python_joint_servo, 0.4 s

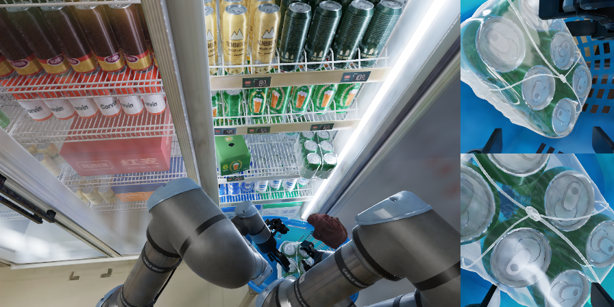R joints 29 -60 157 -188 -68 171, 332 -331 -189, 33 17 -93, 73 58 37, 88. L joints 40 -51 123 -168 -131 -2, 292 -204 -158, -46 -49 -74, -59 -46 67, 87. Camera 73 2 890, 60 0 -80, -1 -100 0
right.servo_j([0.505, -1.055, 2.746, -3.279, -1.188, 2.988])
right.gripper.move(0.088)
left.servo_j([0.704, -0.883, 2.153, -2.937, -2.294, -0.042])
left.gripper.move(0.087)

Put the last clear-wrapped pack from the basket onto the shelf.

right.servo_j([0.496, -1.056, 2.743, -3.249, -1.172, 2.956])
right.gripper.move(0.087)
left.servo_j([0.685, -0.830, 2.143, -2.997, -2.290, -0.066])
left.gripper.move(0.088)
